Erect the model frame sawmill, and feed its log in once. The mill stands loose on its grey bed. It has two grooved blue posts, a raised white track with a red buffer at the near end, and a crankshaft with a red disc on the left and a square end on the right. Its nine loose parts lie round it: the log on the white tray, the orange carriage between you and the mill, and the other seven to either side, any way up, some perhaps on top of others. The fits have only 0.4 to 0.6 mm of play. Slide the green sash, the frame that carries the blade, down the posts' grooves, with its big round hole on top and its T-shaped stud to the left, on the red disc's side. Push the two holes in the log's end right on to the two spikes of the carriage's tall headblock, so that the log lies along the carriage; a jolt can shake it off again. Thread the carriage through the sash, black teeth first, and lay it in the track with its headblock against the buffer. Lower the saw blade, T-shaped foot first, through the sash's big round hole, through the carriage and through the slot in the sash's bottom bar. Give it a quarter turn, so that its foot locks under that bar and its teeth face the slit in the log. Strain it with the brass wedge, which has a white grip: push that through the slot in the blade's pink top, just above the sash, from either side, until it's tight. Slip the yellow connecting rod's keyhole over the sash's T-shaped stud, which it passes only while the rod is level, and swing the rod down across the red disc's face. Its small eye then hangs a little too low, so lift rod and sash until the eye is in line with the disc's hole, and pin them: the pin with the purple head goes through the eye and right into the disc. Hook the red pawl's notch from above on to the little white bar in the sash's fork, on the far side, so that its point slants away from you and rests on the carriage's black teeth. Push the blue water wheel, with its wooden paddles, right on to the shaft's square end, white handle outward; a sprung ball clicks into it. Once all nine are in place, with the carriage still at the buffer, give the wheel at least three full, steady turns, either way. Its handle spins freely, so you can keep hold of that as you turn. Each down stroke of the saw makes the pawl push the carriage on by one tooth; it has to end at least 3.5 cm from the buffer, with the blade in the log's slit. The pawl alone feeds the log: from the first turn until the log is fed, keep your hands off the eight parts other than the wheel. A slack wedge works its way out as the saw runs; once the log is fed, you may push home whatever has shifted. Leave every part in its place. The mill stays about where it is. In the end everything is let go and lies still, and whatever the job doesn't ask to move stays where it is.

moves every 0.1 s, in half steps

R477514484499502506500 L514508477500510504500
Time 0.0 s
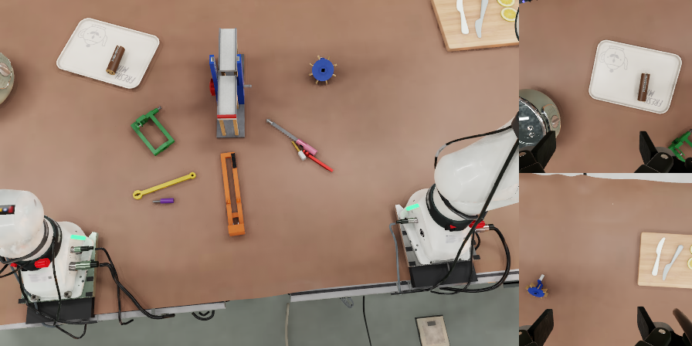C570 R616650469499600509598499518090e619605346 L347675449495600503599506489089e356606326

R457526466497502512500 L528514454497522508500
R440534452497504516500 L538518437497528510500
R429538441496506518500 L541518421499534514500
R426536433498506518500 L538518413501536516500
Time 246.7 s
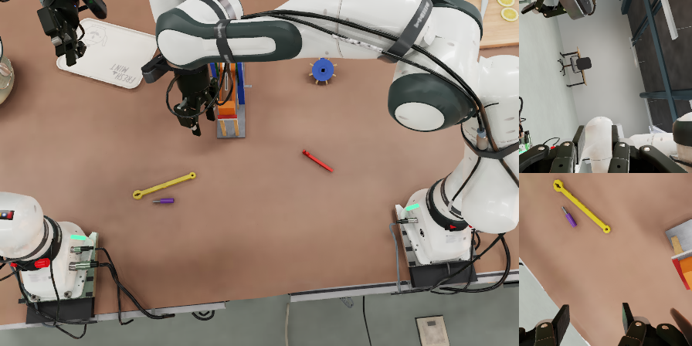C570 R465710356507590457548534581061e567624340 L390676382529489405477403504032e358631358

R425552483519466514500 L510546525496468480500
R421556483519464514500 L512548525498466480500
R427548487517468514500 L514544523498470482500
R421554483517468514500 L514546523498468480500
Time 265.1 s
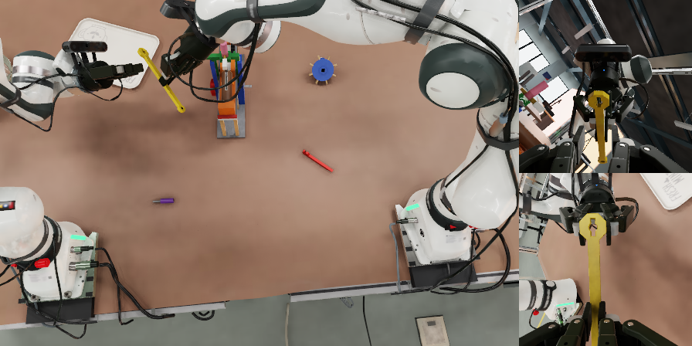C570 R438702383431566471546571553011e578617345 L421703395588455486455429446032e348629355

hold
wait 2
R502498498
hold
R504500498
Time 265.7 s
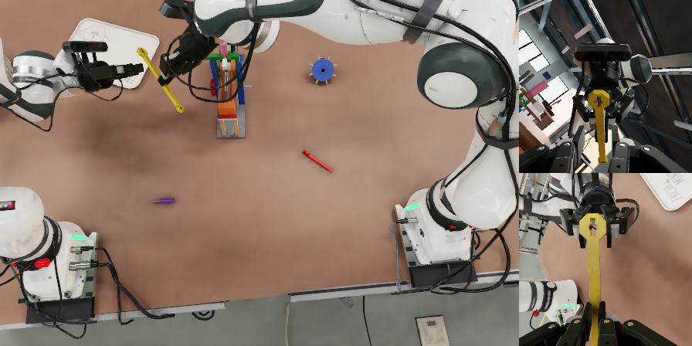C570 R438702384431566471545571553011e578618345 L421703395588455486455429446032e348629355

R504500498
R504500498
R504500498
R504500498
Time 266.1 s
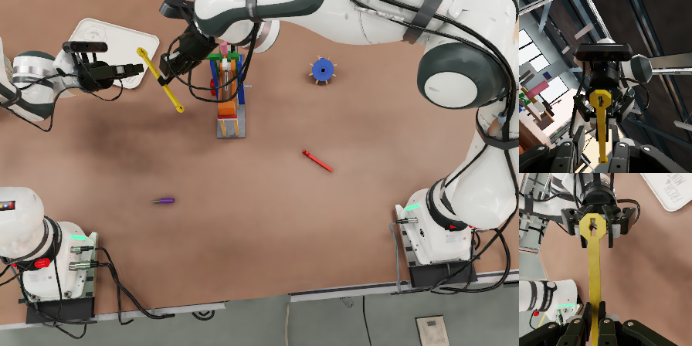C570 R438702384431566471545571554011e578618345 L421703396588455486455429446032e348629355

R504500498
R504500498
R504500498
R504500498
R504500498
R504500498
R504500498 L508496497
R504500498 L516490495500498502500
R504500498 L524486496
R504500498 L530482497
L532478497500496504500
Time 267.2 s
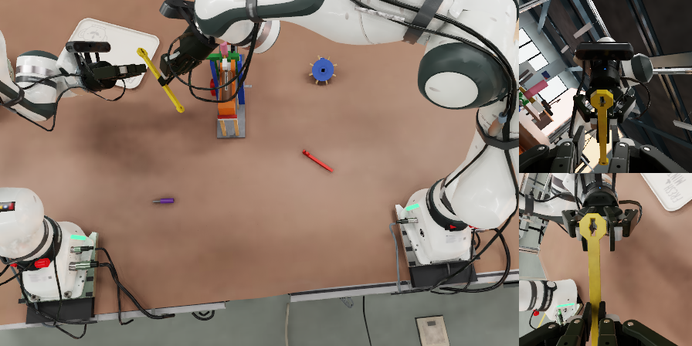C570 R438702383431566471545571554011e578617345 L423703395588455485455429446032e350629355

L533476495499496506500
L531476493499496506500
L529476493499496506500
L527476490498494504500
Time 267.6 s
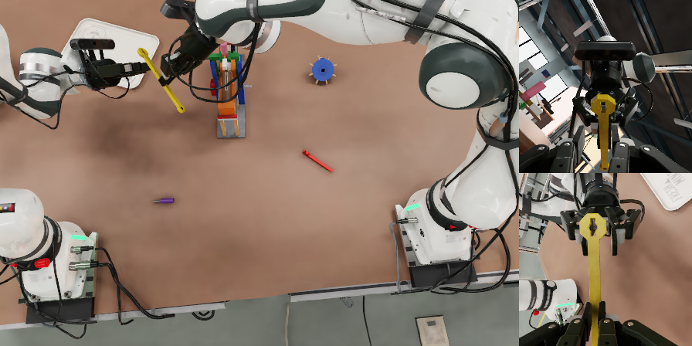C570 R438702383431566471545571554011e578617345 L426701395588456484455429445032e351628354

L527478490498494504500
L521482490498494504500
L521484490498496504500
L521482492498496504500
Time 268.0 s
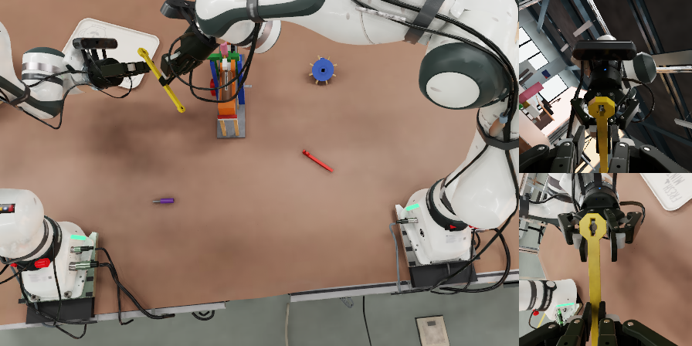C570 R438702383431566471545571554011e578617345 L429700395588456484455429445032e352626353

L517484491498496504500
L519482492498494504500
L521482492498494504500
L519484492498494504500
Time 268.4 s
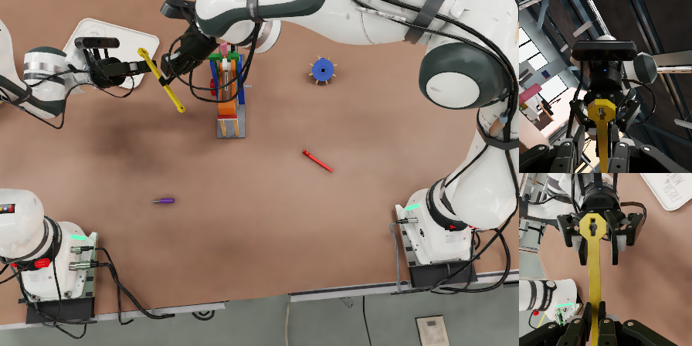C570 R438702383431566471545571554011e578617345 L430699395588456484455430445032e353626353

L515486491497496506500
L511488493497496506500
L509488493498496504500
L507488493498494504500
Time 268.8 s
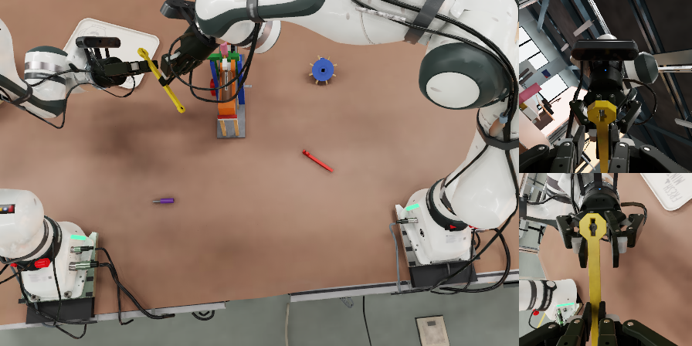C570 R438702383431566471545571554011e578617345 L431699395589456484455429445032e353625352

L507488493498494504500
L507490493498496504500
L503490494
L498492498
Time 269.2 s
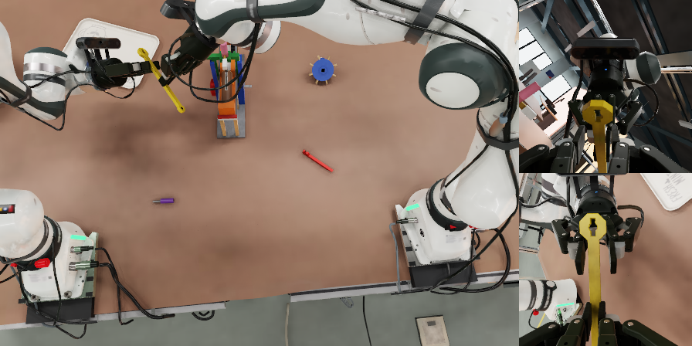C570 R438702383431566471545571554011e578617345 L433698393589458486457428445032e354623350

L496496502
L495500506
L497504506
L500504504
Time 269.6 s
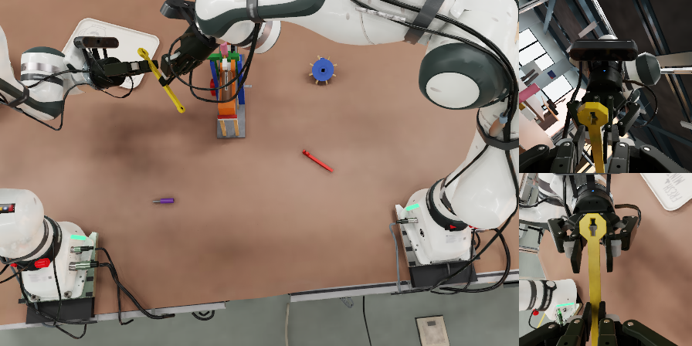C570 R438702383431566471545571554011e578617345 L432697393590458487458428445032e353622349

L500504502
L502504502
L500504502
L500504502
L500504504
L500504504
L500502504
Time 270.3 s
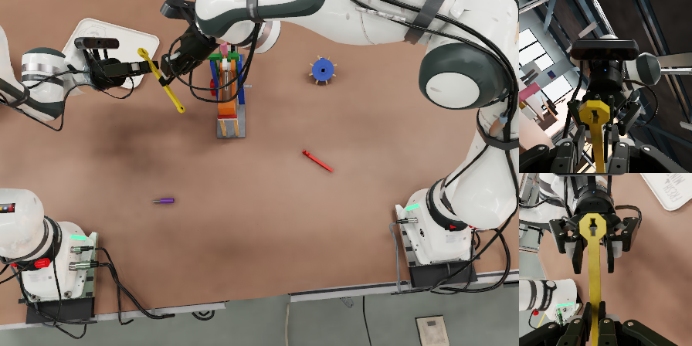C570 R438702383431566471545571554011e578617345 L432697393590458487458427446032e353622350

hold
L500498504
hold
hold
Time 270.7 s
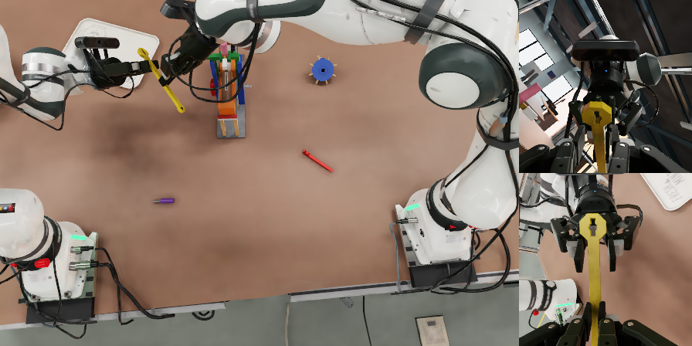C570 R438702383431566471545571554011e578617345 L432697394590458487458428445032e353622350

hold
hold
L500500498500500498468
L498500498500500498468
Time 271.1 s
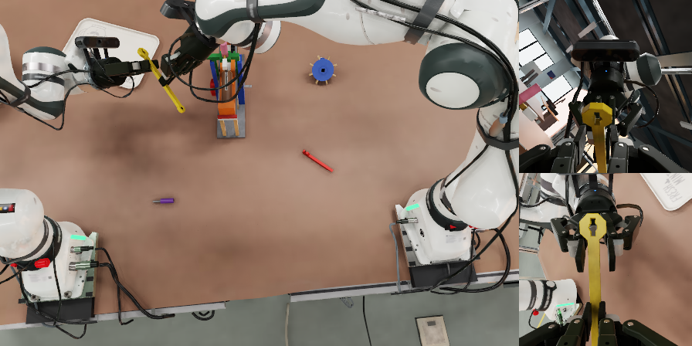C570 R438702383431566471545571554011e578617345 L432697394590458487458428445022e353623350

L498498498500500498470
L500500498500500500487
L500500498500500500488
L500500498500500500488
L500500498500500500488
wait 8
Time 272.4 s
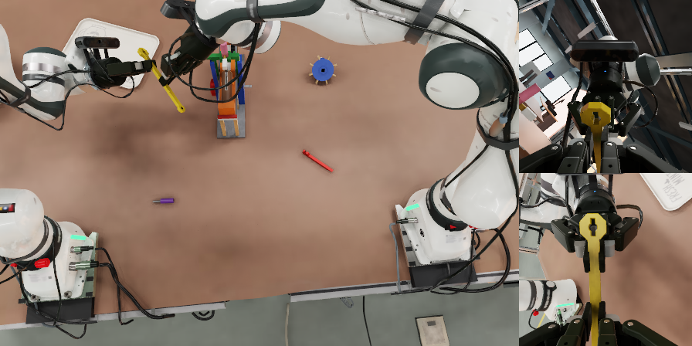C570 R438702383431566471545571554011e578617345 L432697394589457487457428445012e353623350

R498500500500498500516
R498500500500498500516
R498500500500498500516
R500500500500498500507
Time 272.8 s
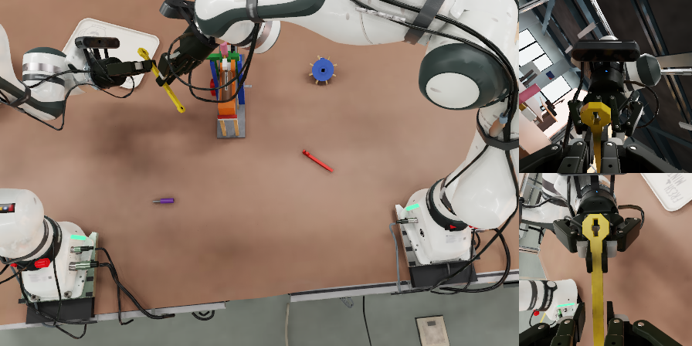C570 R438701383431566471545571554027e578617344 L432697394589457487457428445012e353623350

R502502502
R504504502
R504504502
R504504502
R504504502
R502504504
R502502502
